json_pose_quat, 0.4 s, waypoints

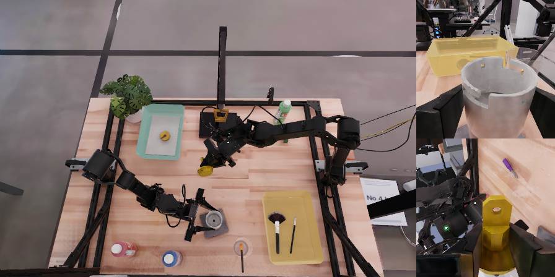R -3 36 168, -49 76 -42, 2 -47 -88, 22. L -177 3 95, -23 -96 -18, -97 23 0, 58. Camera -296 12 1025, 43 2 -90, 1 -100 -1
{"right": {"position": [-0.003, 0.036, 0.168], "rotation": [0.497, -0.830, -0.141, 0.212], "gripper": 0.022}, "left": {"position": [-0.177, 0.003, 0.095], "rotation": [0.504, 0.476, -0.602, 0.396], "gripper": 0.058}}

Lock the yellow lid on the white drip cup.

{"right": {"position": [-0.037, 0.007, 0.213], "rotation": [0.606, -0.710, -0.351, 0.082], "gripper": 0.009}, "left": {"gripper": 0.045}}
